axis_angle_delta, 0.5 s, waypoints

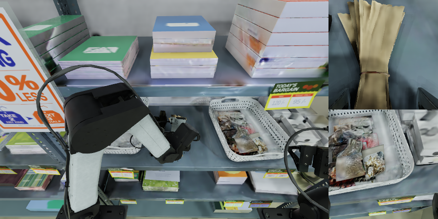R 134 -325 185, 81 -9 -58, -9 -100 2, 98. L 316 28 15, 80 -15 -58, -14 -99 6, 64. Camera -99 77 550, 75 2 -67, 2 -100 -2

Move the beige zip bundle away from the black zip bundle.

right position: 0.0 0.0 0.0; rotation: -0.72 0.28 -0.64 0.1; gripper: 9.8
left position: 0.1 0.4 -0.4; rotation: 0.75 0.48 -0.45 1.4; gripper: 0.0
